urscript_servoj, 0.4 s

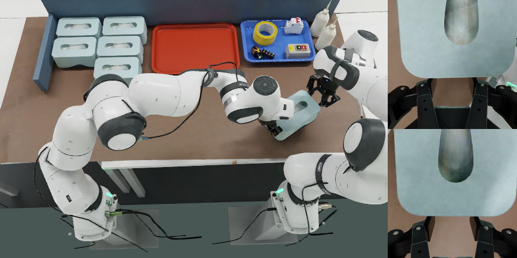R joints -3 -25 -17 -153 2 120 -137, 330 -490 106, -13 18 -97, 86 51 -2, 52. L joints -64 28 -15 -95 11 138 -21, 224 -294 93, 5 -25 -97, -85 -51 8, 51. Camera -292 11 1175, 43 -1 -90, -2 -100 0
servoj([-0.0487, -0.4432, -0.2882, -2.6718, 0.0313, 2.0876, -2.3902]) # right
rq_move(104) # right
servoj([-1.1177, 0.4960, -0.2662, -1.6518, 0.1894, 2.4051, -0.3600]) # left
rq_move(105) # left

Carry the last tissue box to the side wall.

servoj([-0.0209, -0.4726, -0.2716, -2.7136, 0.0769, 2.0655, -2.3707]) # right
rq_move(103) # right
servoj([-1.0990, 0.4774, -0.2702, -1.6709, 0.1878, 2.5063, -0.3380]) # left
rq_move(104) # left
